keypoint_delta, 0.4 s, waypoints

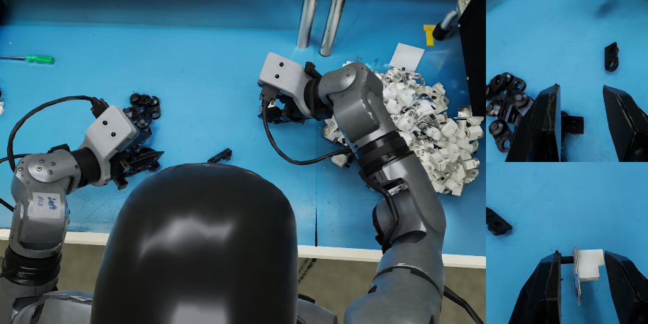R 40 646 377, -63 73 27, 32 -7 94, 32. L -138 618 293, 64 55 54, 61 6 -79, 32. Camera 705, 0 92 39, 100 0 0

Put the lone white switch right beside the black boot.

R498493502509496532488500472 L500500500503500497497499504
